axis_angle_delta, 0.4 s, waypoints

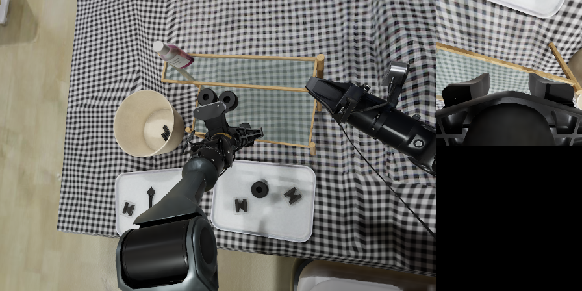R 483 223 367, 51 86 -1, 0 1 100, 9. L 411 409 199, 34 8 -94, -25 97 -1, 59. Camera 296 211 931, 11 31 -95, 8 -95 -30

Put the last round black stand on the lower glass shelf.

right position: -0.2 0.1 -0.1; rotation: -0.65 0.44 0.62 0.2; gripper: 0.0
left position: -6.2 -2.6 0.2; rotation: 0.32 0.08 -0.95 11.5; gripper: 5.8
